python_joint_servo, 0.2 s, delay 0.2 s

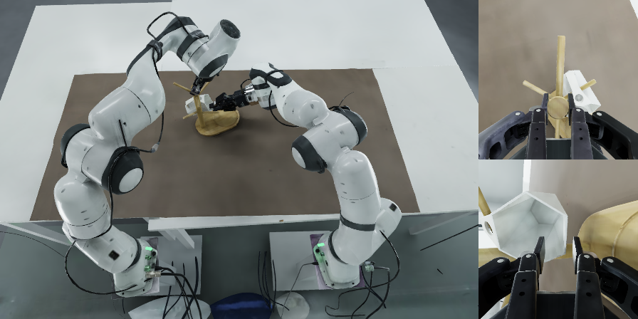R joints 37 37 -16 -94 95 116 -44, 600 81 97, -4 93 -37, 18 -36 -92, 32. L joints -43 16 -2 -81 26 89 -115, 553 141 273, 14 43 -89, 96 -26 2, 26. Camera -183 -6 1118, 45 -2 -89, -3 -100 0
right.servo_j([0.653, 0.650, -0.281, -1.637, 1.650, 2.018, -0.776])
right.gripper.move(0.032)
left.servo_j([-0.748, 0.285, -0.030, -1.418, 0.451, 1.548, -2.010])
left.gripper.move(0.026)

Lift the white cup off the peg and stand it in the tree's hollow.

right.servo_j([0.656, 0.718, -0.277, -1.548, 1.653, 2.038, -0.741])
left.gripper.move(0.000)
